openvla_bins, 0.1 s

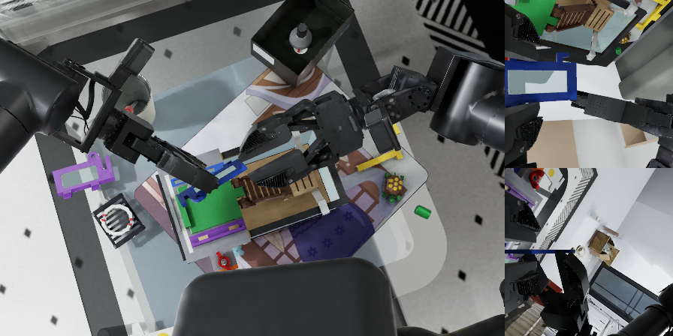R 0 -5 918, -89 44 14, -46 -83 -32, 23. L -64 17 935, 82 46 34, 26 23 -94, 49. Camera 1174, 0 -21 -98

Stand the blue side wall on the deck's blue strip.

126 129 129 128 128 128 67 128 128 128 128 128 128 23
